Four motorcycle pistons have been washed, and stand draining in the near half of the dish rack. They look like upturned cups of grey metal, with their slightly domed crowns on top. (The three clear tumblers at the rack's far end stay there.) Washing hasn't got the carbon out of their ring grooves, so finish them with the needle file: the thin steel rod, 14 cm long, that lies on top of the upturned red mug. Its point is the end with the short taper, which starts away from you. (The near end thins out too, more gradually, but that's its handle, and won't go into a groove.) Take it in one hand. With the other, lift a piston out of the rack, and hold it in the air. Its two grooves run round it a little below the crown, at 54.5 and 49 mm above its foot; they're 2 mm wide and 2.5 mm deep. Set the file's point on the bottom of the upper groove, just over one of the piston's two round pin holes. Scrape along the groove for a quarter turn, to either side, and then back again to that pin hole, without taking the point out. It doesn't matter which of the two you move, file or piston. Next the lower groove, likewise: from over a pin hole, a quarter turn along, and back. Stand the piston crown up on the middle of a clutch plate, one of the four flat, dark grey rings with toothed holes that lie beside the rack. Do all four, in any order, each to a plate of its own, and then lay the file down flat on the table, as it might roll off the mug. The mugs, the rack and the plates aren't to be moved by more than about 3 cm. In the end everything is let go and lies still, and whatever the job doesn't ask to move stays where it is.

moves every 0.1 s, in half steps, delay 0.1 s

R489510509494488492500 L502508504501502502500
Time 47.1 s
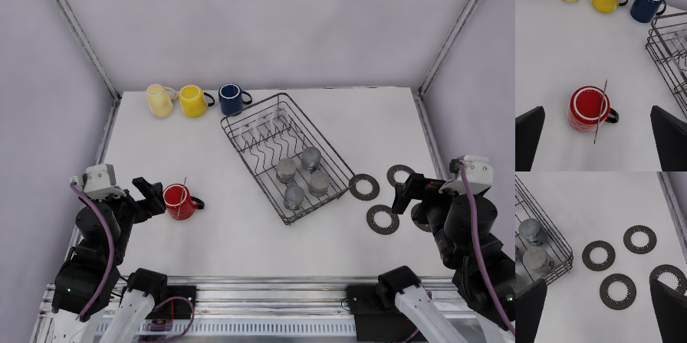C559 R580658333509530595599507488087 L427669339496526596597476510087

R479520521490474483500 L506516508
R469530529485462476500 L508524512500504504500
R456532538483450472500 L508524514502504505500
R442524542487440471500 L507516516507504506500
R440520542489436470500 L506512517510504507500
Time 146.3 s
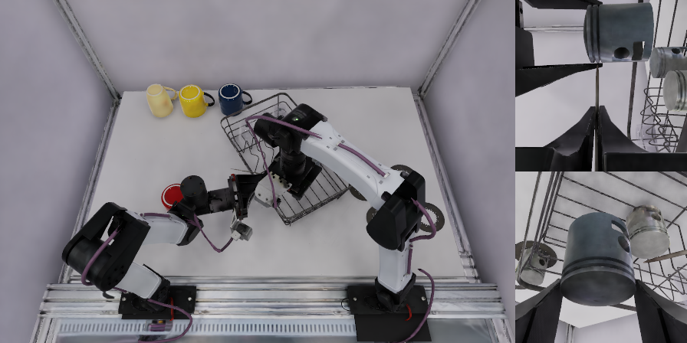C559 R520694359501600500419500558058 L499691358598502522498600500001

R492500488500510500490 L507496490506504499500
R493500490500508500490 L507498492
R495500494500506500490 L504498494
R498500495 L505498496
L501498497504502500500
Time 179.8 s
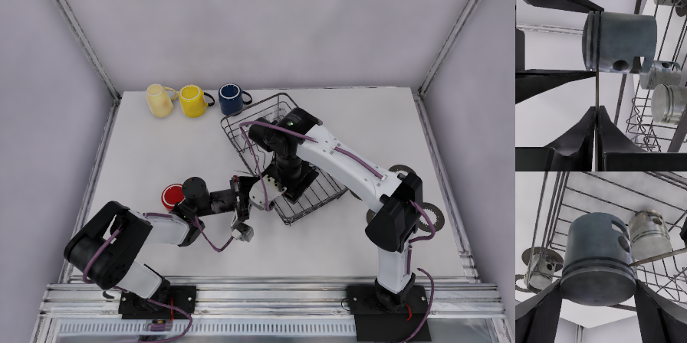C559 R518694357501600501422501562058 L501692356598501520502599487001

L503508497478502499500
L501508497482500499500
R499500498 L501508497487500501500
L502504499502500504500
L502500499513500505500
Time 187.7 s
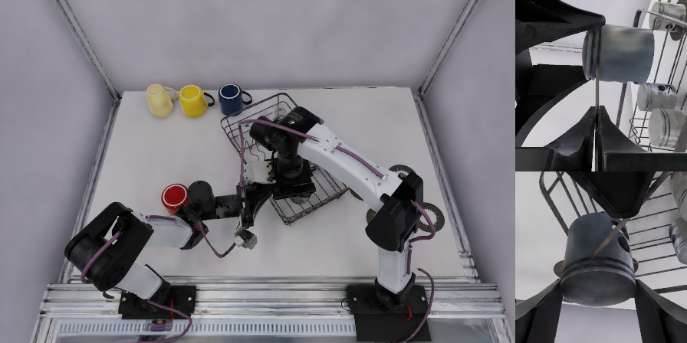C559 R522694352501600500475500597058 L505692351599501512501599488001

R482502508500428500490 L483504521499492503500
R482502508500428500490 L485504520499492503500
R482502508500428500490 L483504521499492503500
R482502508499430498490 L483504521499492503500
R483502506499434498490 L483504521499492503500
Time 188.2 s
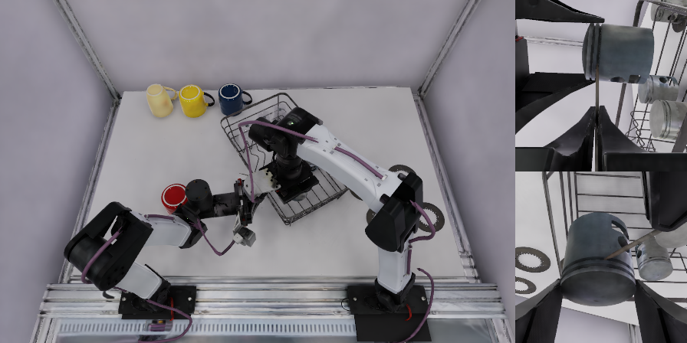C559 R520694355501600501442500581058 L503692353599501515501599488001

R485502505499440498490 L485504520499492503500
R487502501500458500490 L488504517499494503500
R490502498500474500490 L489504514
R493502494498484501490 L490504511
R495502494498490501490 L492504510
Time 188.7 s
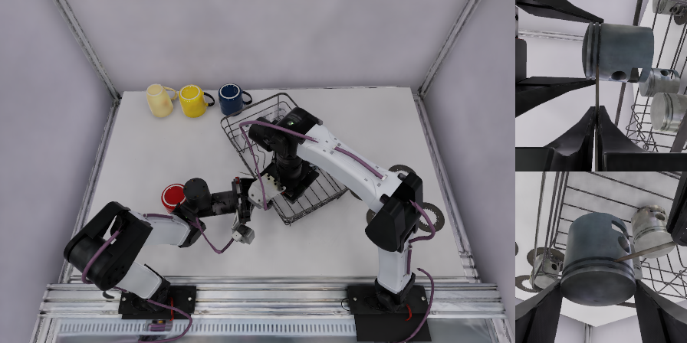C559 R519694357501600501424500565058 L502692355599501517502599488001

R494504492498492501490 L492504510
R494502492498492501490 L492504510
R495504494498494501490 L493504510
R496504491 L496504506
R499502492
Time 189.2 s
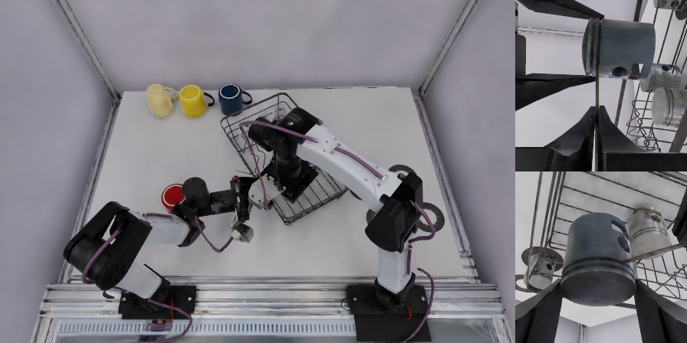C559 R518694357501600502422499563058 L501692356598501519502599488001

R500502491
R501502493
R499502494
hold
hold
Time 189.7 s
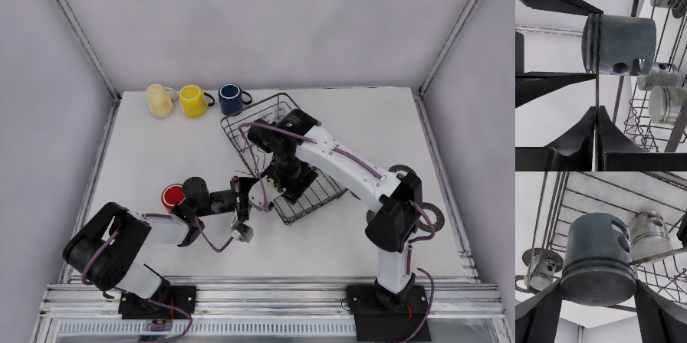C559 R518695356502600501422501562058 L501693356598502519500599487001

hold
L502496499
hold
hold
hold
hold
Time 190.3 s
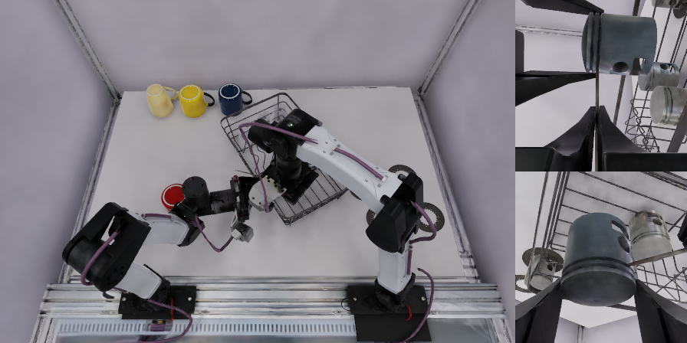C559 R518695356501600501422500562058 L501692356598502519501599487001

hold
R503500507500488500490 L497500503
R506500517499476498490 L494500507500498500500
R511500524499476498490 L490500511500496500500
R517500528499480498490 L485500516499494498500
R521500532500486500490 L484500518499492498500
R531500541502490499490 L482500519499492498500
R559500535501506497490 L469498529501488497500
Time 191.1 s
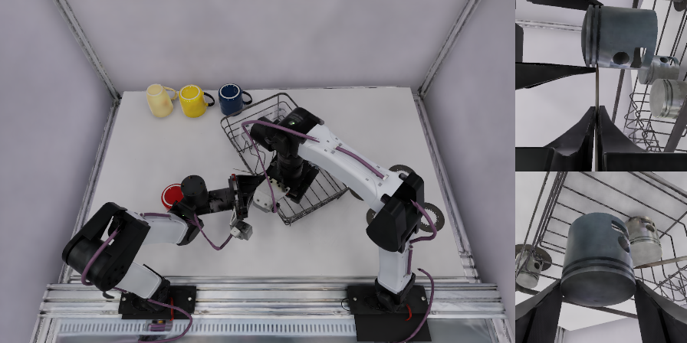C559 R518695357500600499415500552058 L499693358598502521500599487001

R583500528500520496490 L457496541501484497500
R591502518499526494490 L455494542503482497500
R597502507499532494490 L455494540503482497500
R597506496499536494490 L456492538504484498500
R597510491499538494490 L452492539504484498500
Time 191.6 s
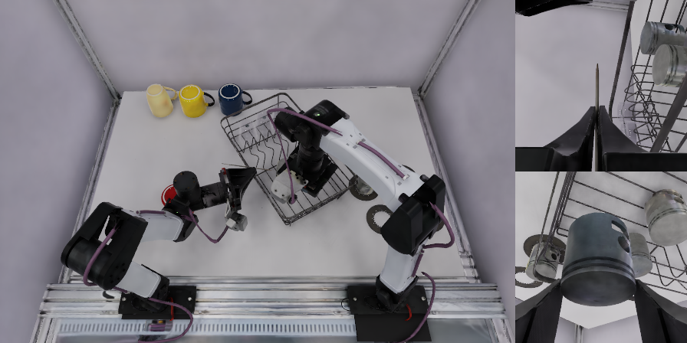C559 R531693360498600499421499561058 L492694365595503532501599486001

R601510490499540494490 L447492539504482498500
R601508492499542494490 L448488536505482498499
R597510491499540494490 L452484535507484497500
R598512489498542495490 L449484534507482497500
R600514488497542493490 L447482533509482496500
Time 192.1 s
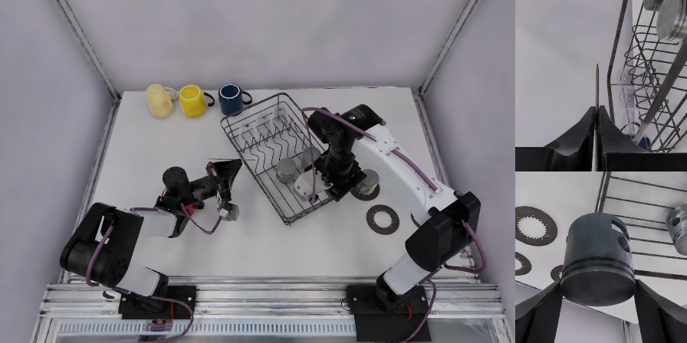C559 R548693355498600500436499576058 L482695373590505543502599484002

R597514487497540493490 L446482531509482496500
R597522487497542493490 L443482530509482496500
R596532485497542493490 L441482531510482498500
R591538488495540494490 L446482526510484498500
R587548489495540494490 L443482525510484498500
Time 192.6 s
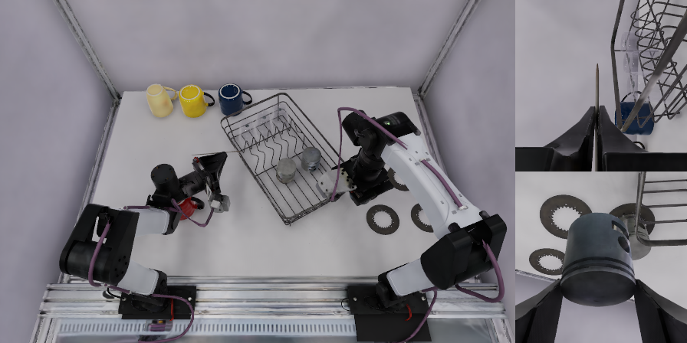C559 R565694351497600500456499590058 L471695379584505554504599484002

R584554493497538493490 L443482524510484498500
R582558492497538493490 L444482523510484498499
R576566494498538495490 L442482522510482498500
R573570496498538495490 L443482519510482498500
R566572496498536495490 L443482519510484498500
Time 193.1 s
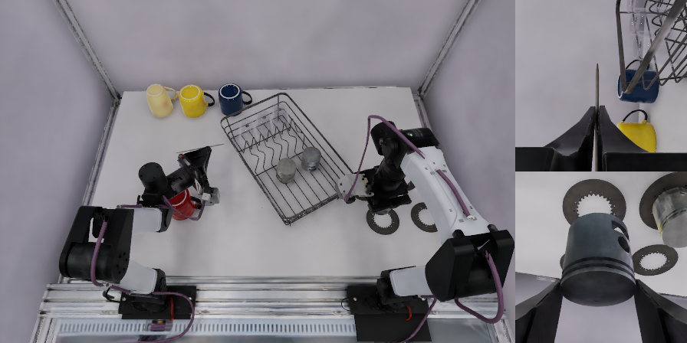C559 R579703347498600499476500597058 L459695384576505564506599485002

R549554502498526495490 L459482512510488498500
R532550508499520494490 L480482505510494498500
R519548509499516494490 L496482500511500500499
R520552504498516495490 L499482498510500498500
R519550503495516494490 L499482498511500500500
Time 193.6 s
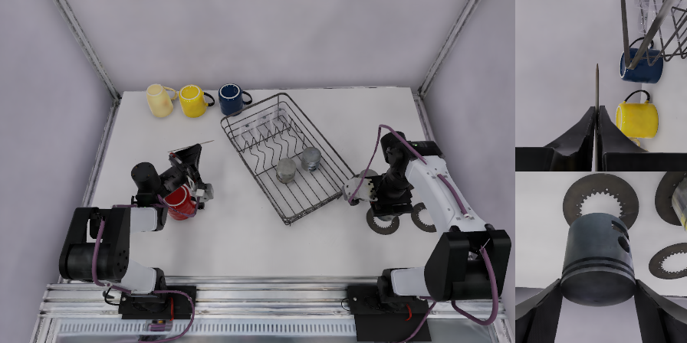C559 R584713346497600500488499599058 L453695386572505569507599486002

R520542504495516494490 L499482498511500500500
R519538503495514494490 L499484498508500499500
R518538501493514494490 L499486498506500499500
R519540498491512495490 L499492498
R518540496490512493490
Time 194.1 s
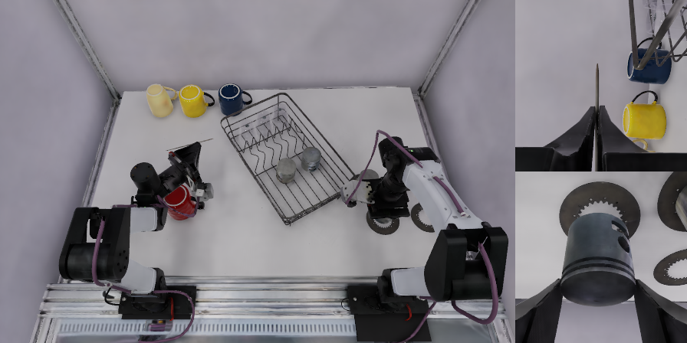C559 R584717346497600502492498600058 L453693386572502570507599489002

R520540495490512493490
R520536495489512494490
R520530495489510494490
R520526495489510494490
R519522494489508494490
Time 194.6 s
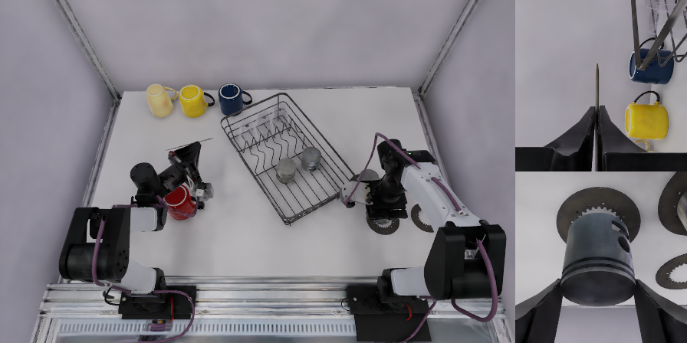C559 R584720347497600503494497600058 L453692386572502570508599490002

R520522491489508494490
R520522491489508494490
R518520492489508494490
R513512494493504494490
R509504496498502495490
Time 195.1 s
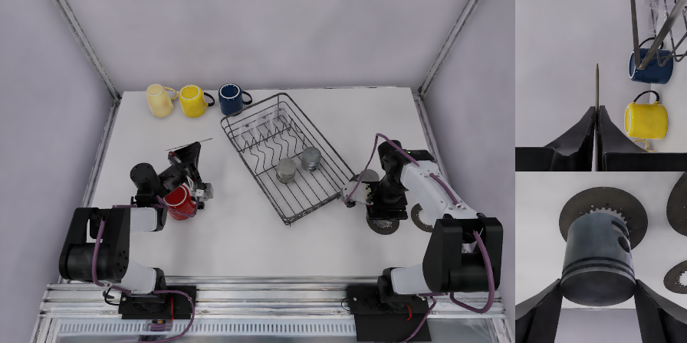C559 R585722346498600499497501600058 L453692386572502570508599490002

R506500499
R504498498
hold
hold
hold
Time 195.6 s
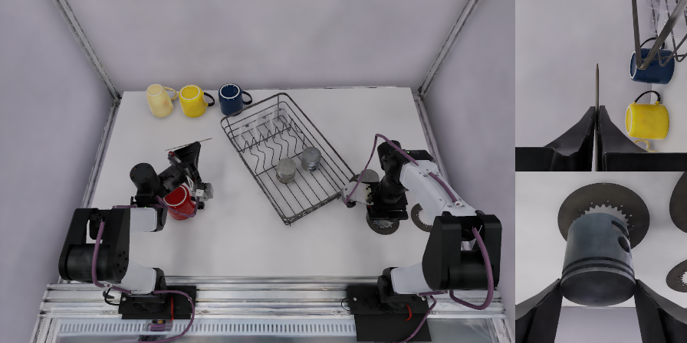C559 R586723346500600499498501600058 L453692386572502570508599490002

hold
hold
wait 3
R502508504
R504514505
R506520508
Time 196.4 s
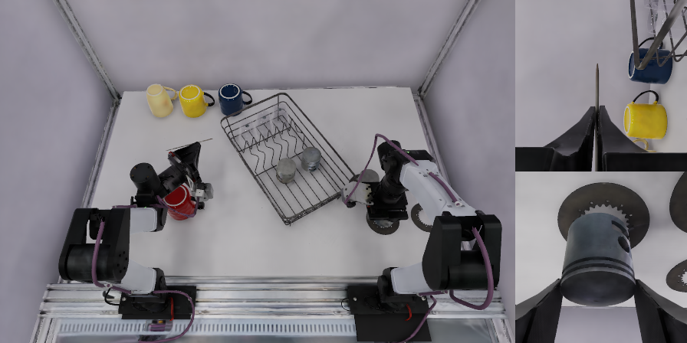C559 R586723346500600499498501600058 L453693386572502570508599489002

R505518506
R503520507
R503524507
R504524505
R504526505
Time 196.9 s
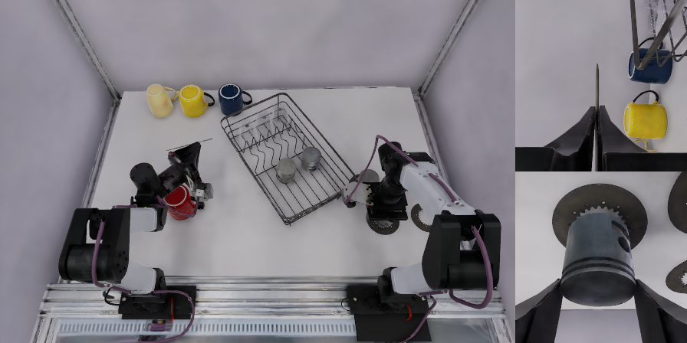C559 R587725347500600500499500600058 L453693386572502570508599489002

R502524504
R502520504
R502516504
R502512504
R502512504
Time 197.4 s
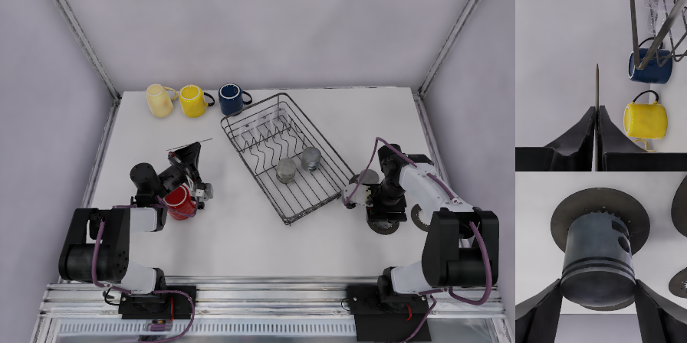C559 R587727347500600500500500600058 L453693386572502570508599489002

R501512502
R501512502
R500510500
R500506500
R500504500
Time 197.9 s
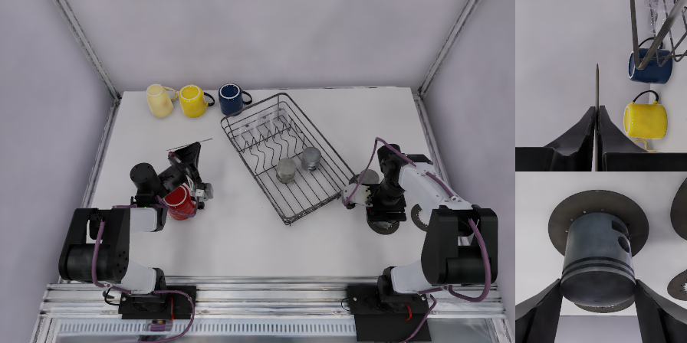C559 R587728347500600500499500600058 L453693386572502570508599489002

R499504498
R501504497
R501504497498500501519
R501504497498500501519
R501504497498500501518
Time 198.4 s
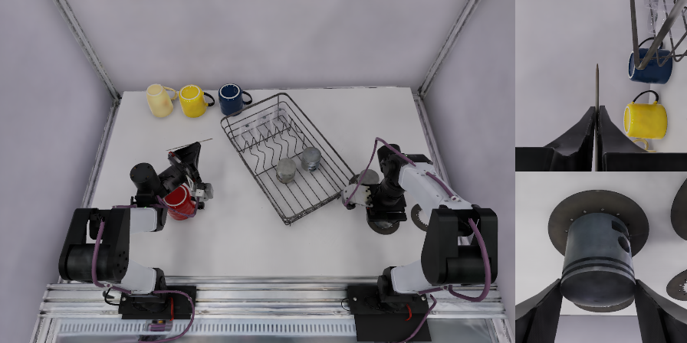C559 R587728348500600499498501600066 L453693386572502570508599489002

hold
R498496501
R498496501
R498496501
R498450501500506500500
R498402501500510500500
R499362503502526499500
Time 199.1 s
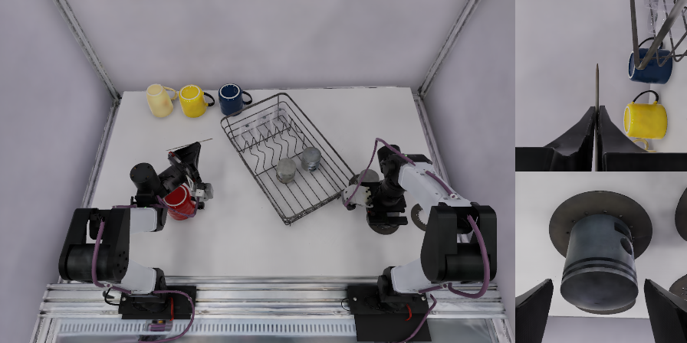C559 R588728347500600497498503600076 L453693386572502570508599489002

R499340503504540500500
R477362502498550501500
R458390504492554501500
R435436516487546501500
R425474527487538501500
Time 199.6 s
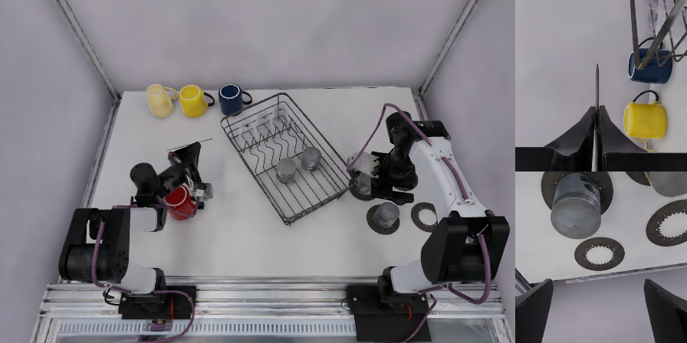C559 R585703354500600504518496598076 L453693386572502570508599489001

R423494535489532500500
R446494526494526501500
R446488535500524500500
R442486542500524500500
R428486554500524500500
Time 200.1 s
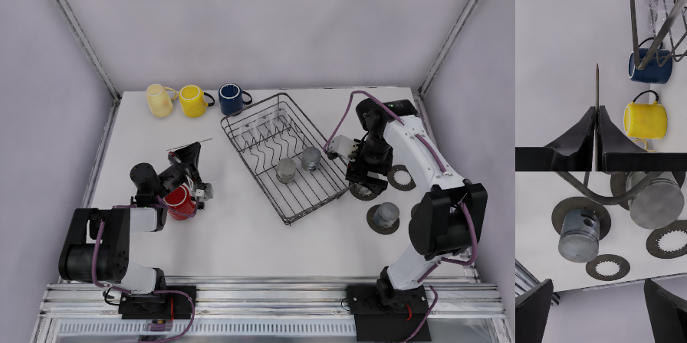C559 R573702361500600498531501595076 L453693386572502570508599489001

R440490542500520500500
R441494540500520500500
R442490537500522500500
R430486554503524501500
R442492542500518500500
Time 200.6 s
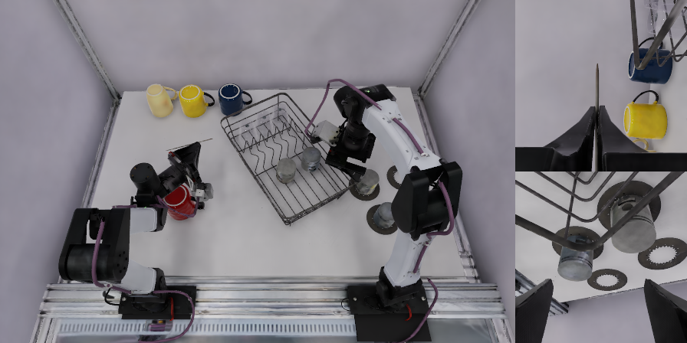C559 R562702371500600499539501592076 L453693386572502570508599489001

R439494536500518500500
R440492533500520500500
R427488548503522503500
R441492535503518501500
R440496533506518504500
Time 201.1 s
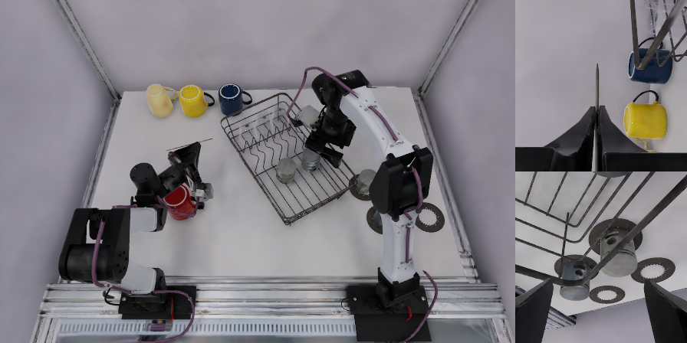C559 R550702382499600502547499588076 L453693386572502570508599489001

R443496530509520505500
R438490539514520507500
R438492539515518509500
R452506526509514505500
R466516517503512501500
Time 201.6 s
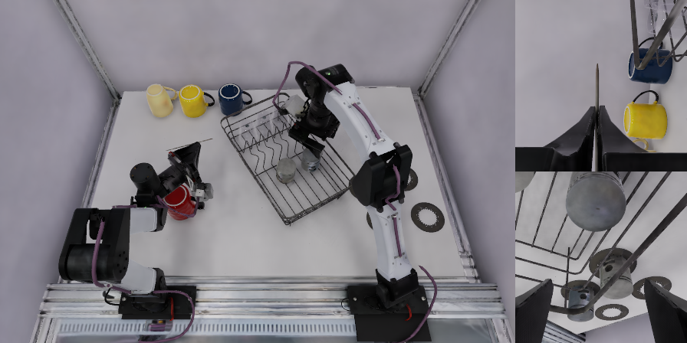C559 R540703389496600508554495584076 L453693386572502570508599489001

R474520512500510500500
R477520513500508500500
R480514509500506500500
R479508512501506502500
R479506512503506501500
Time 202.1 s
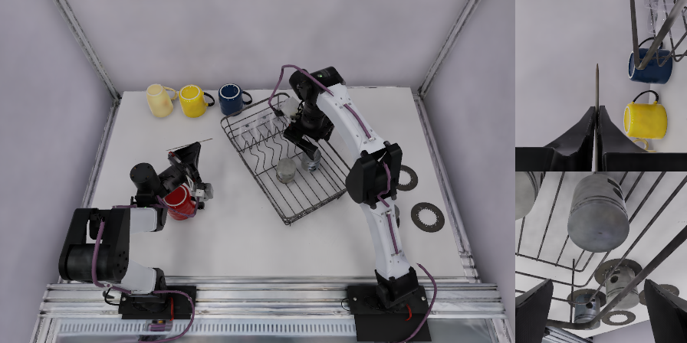C559 R537708391497600506557497582076 L453693386572502570508599489001

R479508507
R481510502
R483504501
R486504502
R489502500
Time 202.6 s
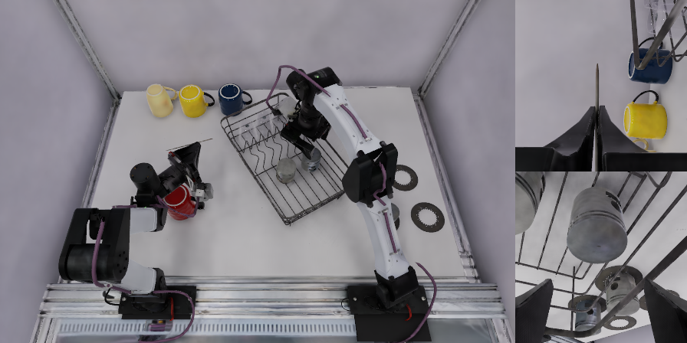C559 R536709392497600506558497582076 L453693386572502570508599489001

R489502500
R489500500
R489500500
R490498502
R492498501
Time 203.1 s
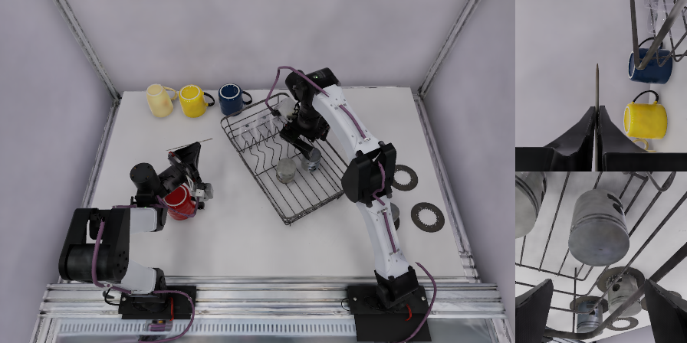C559 R535710392497600506558497581076 L453693386572502570508599489001

R496496502
hold
hold
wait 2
L478494481496496495500
L455486463491492491500
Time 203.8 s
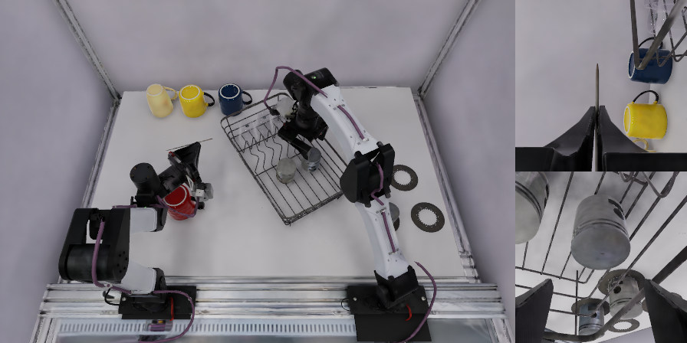C559 R534710392497600507559496581076 L453693386572502570508599489001

L453484460491492489500
L470490467483490481500
L490512478471486474500
L494534483458480466500
L489534485455472463500
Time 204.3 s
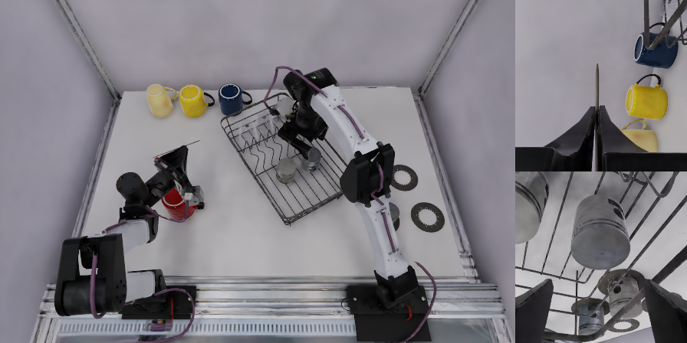C559 R534710392497600507559496581076 L445689380565499576517598486001

L486530489457468462500
L480532489454466461500
L478538490454464461500
L475542489451464460500
L477544488451464460500
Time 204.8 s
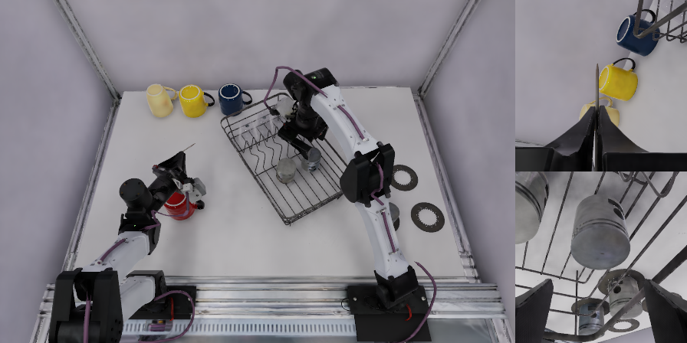C559 R534710392497600507559496581076 L443689377552503585540588473002

L476544487450462461500
L477540488452462462500
L477534488454462461500
L476522491457462462500
L477512493459462463500
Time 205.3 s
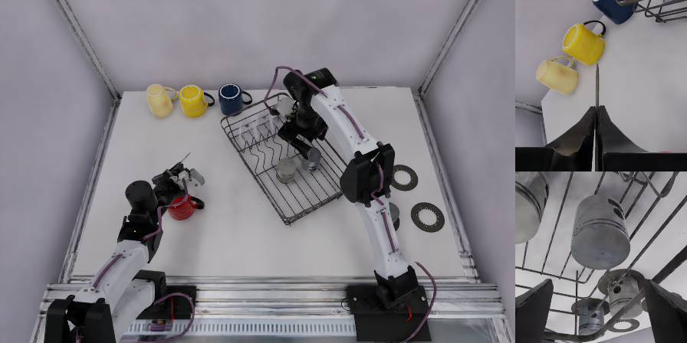C559 R534710392497600507559496581076 L440697373537516592563568463002

L481508491461462463500
L482508489461462463500
L483512486461462463500
L482510484463464462500
L482508484463464462500
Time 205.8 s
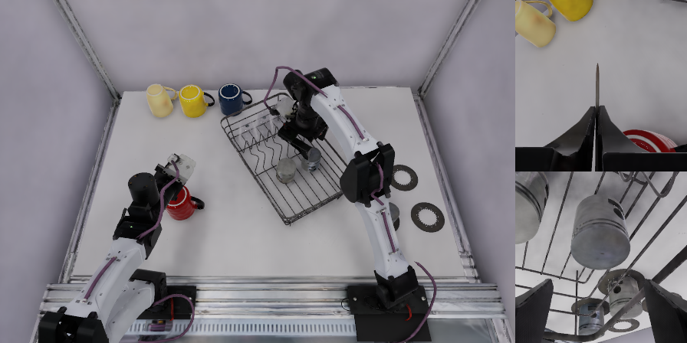C559 R534710392497600507559496581076 L436700370521532592583544466002

L484506483466464463500
L488514483468466462500
L489526485469466459500
L491544491475470463500
L494546496483474468499
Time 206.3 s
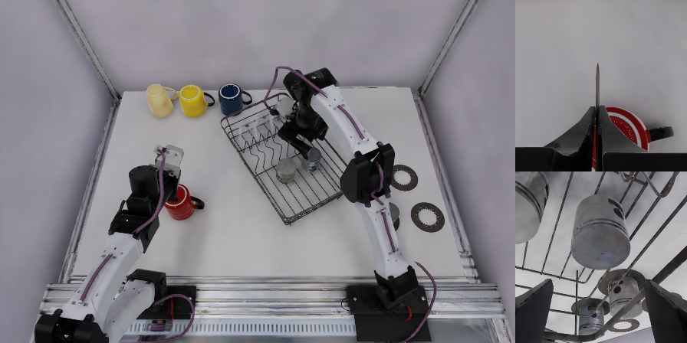C559 R534710392497600507559497581076 L434704367513547587596518476002

L497540503492480473500
L499540503497486479499
L499522507502490484499
L501508513506494489500
L503500516509496491499
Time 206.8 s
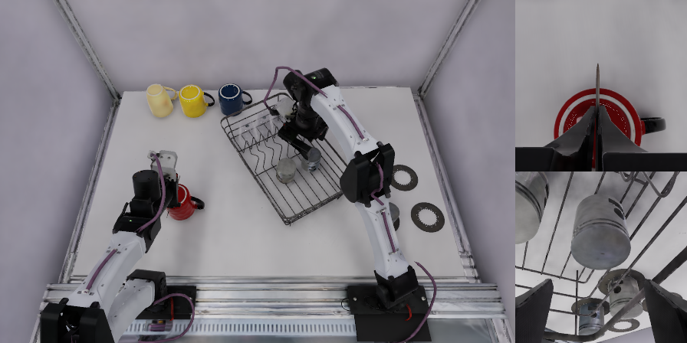C559 R534710392497600507559497581076 L433714364510553584599503486002

L502506514507496492500
L503510512506498495500
L503508512505498496500
L503506512507498497499
L502510510
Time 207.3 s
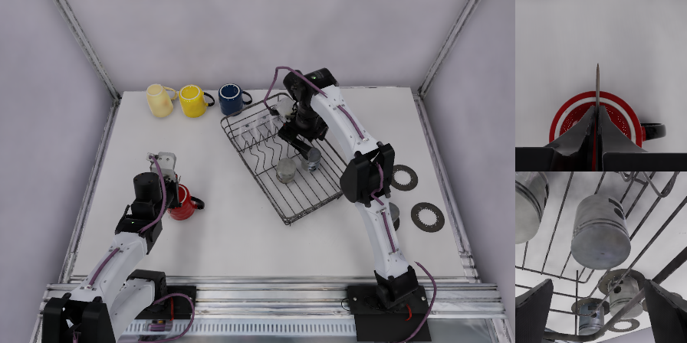C559 R534710392497600507559497581076 L433716365510551585599500488002

L501510506
L500510504
L501510502
L501510502
L500510500
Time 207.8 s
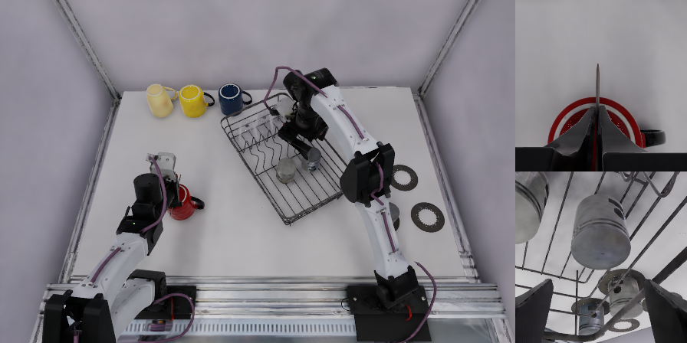C559 R534710392497600507559497581076 L433716366510549587599500489002

L500510500
L499510498
L501510497
L500510496
L500510496
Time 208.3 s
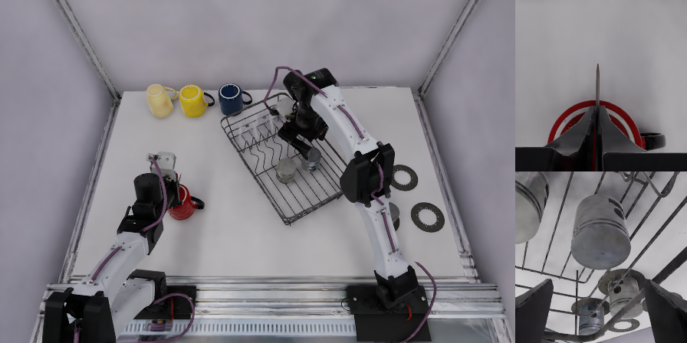C559 R534710392497600507559497581076 L433716367510548587599499489002

L502510495
L502510495
L502508495
L502506495
L502506495
L500508496
L500508496
L500508496
L500506496
L500506496
L498506496
L500506496
L500506496
L500506496
L498506496
L498506496496500500521
L500506496496500500521
L500504496496500500518
L503502497
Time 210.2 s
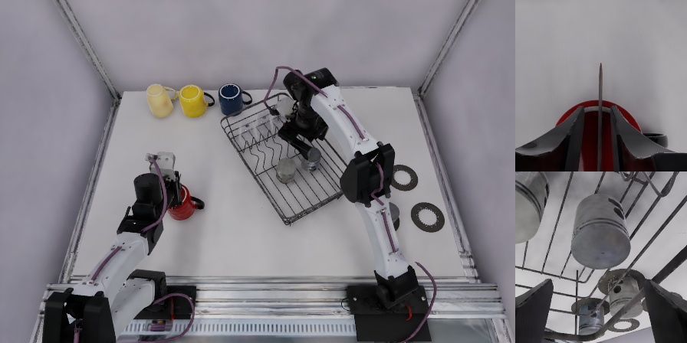C559 R534710392497600507559496581076 L433716367509548587600500490020

L503502497
L504502498
L504500498
L504480498
L504460498
L504442498
L504430500
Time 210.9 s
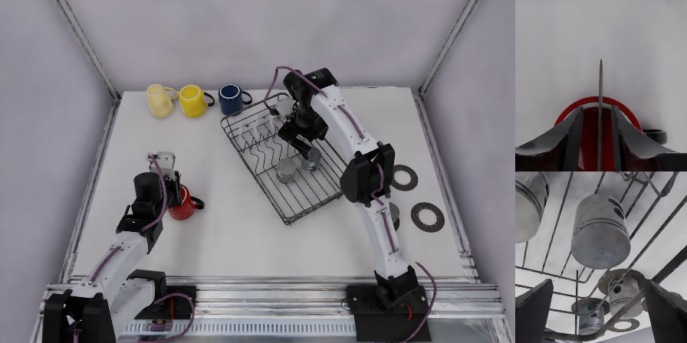C559 R534710392497600507559496581076 L432716366508551585600500491022

L505430511508504499500
L507430521516504497500
L508430532523504496500
L508428536525504497500
L508428538527504497500
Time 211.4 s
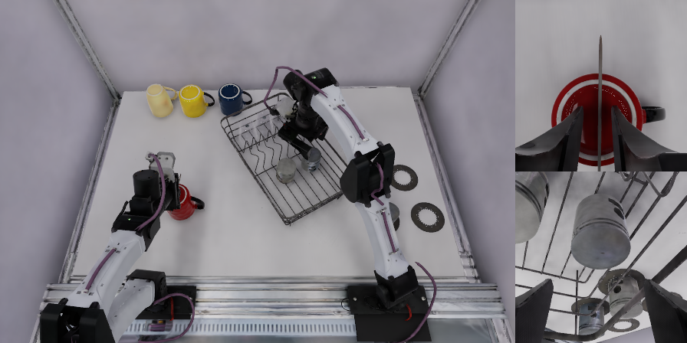C559 R534710392497600507559496581076 L432716361508560580600500490022

L507428539527502497500
L506430537527502497500
L504440533525502497500
L503456525519500498500
L501474517513500499500
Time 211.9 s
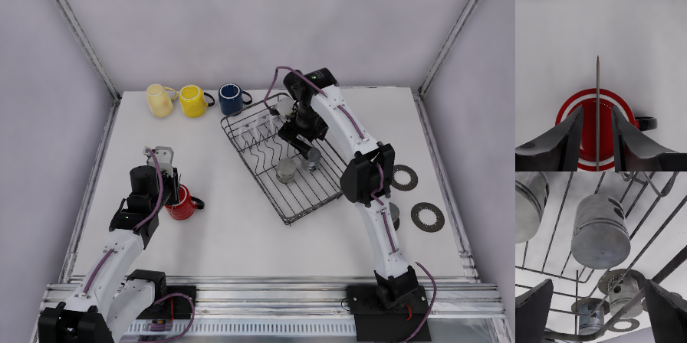C559 R534710392497600507559496581076 L433710364510554584599499489022

L499486512509500500500
L499492507
L499498503
L497504499
L498506496
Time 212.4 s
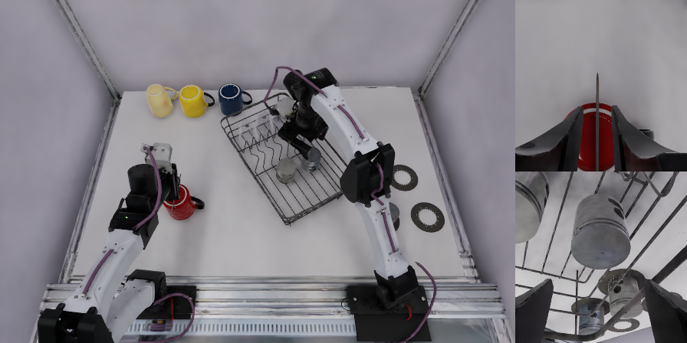C559 R534710392497600507559496581076 L433706367510549587599499489022

L498508496
L498508496
L498508496
L498508496
L498508496
L498508496
L498508496
L498508496
L498508496
L498506496
L499506498
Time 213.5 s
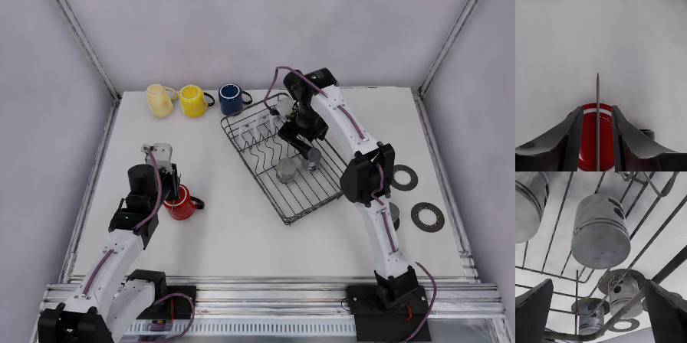C559 R534710392497600507559496581076 L433707367510549587599499488022

L498500486508500499533
L496498476519500498533
L496492471525500497523
L498484486523500496500
L500480496521500497533
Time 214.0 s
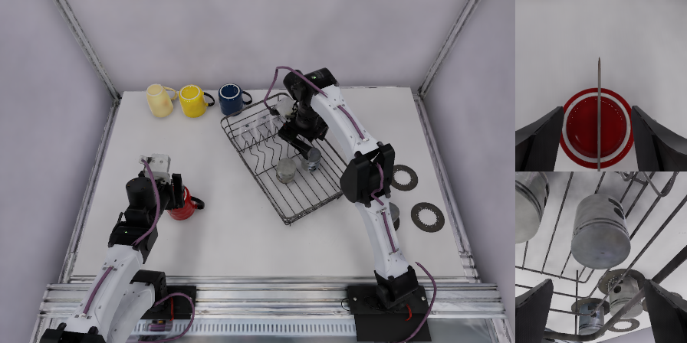C559 R534710392497600507559496581076 L432708362510543590599499489054

L501482497519500498533
L500492491516500497523
L499492487518500496500
L500482489521500497500
L499484494519500498500
